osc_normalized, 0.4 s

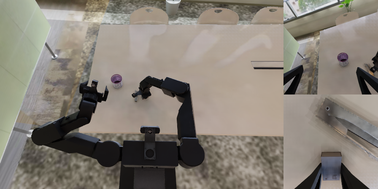R 490 32 13, 1 0 -100, 90 43 1, 30. L 340 295 422, 95 -2 -32, -12 -94 -32, 100. Camera -128 15 1173, 48 3 -88, 2 -100 -2

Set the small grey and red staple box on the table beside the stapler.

[0.005, 0.001, 0.053, 0.000, -0.001, 0.000, 0.08, 0.000, 0.000, 0.000, 0.000, 0.000, 0.000, -0.99]
